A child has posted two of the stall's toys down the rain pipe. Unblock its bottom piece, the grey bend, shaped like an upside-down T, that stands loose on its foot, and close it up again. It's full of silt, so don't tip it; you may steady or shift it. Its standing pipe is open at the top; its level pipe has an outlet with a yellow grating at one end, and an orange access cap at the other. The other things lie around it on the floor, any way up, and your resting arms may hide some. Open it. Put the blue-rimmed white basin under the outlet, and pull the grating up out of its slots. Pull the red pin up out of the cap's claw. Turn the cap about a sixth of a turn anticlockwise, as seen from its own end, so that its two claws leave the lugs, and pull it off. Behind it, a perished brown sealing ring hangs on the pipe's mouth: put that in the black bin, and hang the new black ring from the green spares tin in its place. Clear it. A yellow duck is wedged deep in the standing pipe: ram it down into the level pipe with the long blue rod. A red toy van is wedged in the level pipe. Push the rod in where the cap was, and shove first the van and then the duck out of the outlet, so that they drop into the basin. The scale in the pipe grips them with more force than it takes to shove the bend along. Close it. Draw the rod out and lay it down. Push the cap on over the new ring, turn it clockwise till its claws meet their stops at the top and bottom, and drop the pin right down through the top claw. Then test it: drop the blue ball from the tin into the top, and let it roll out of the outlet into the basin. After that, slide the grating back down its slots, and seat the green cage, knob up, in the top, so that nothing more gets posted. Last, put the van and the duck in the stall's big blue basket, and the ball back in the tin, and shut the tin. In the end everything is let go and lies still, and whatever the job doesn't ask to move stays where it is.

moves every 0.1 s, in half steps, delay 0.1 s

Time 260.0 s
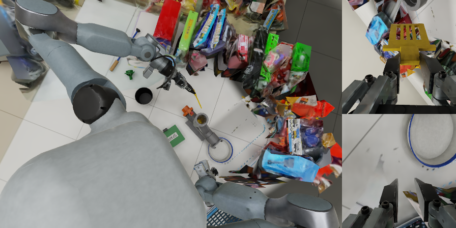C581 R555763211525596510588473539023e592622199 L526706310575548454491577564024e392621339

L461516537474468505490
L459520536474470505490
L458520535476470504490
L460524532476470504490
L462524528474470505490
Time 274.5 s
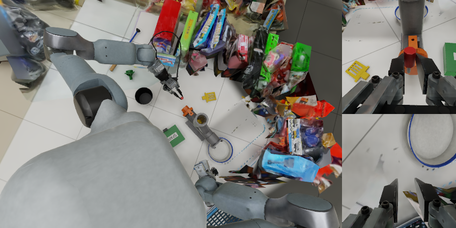C581 R555763211525596510588473539023e592622199 L514738312562556444429509430015e396645336

L471494532510506506490
L458498542516510508490
L455496555521510508490
L452506548523510509490
L448516543525512513490e492464502
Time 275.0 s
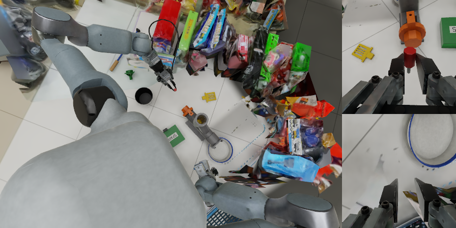C581 R555763211525596510588473539023e592622199 L506737322555566448425512435015e397631341

L461512530518510509490e488488493
L465516530518510509490
L456530534525512513490
L469520524518508509490
L472522516517508506490
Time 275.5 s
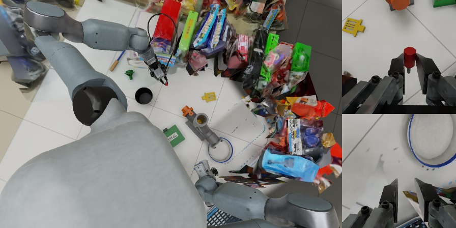C581 R555763211525596510588473539023e592622199 L493745333541582460416517448015e395626341

L460540523526512511490
L473528514516508508490
L473528510516510508490
L463542519525512513490
L473532507515508509490
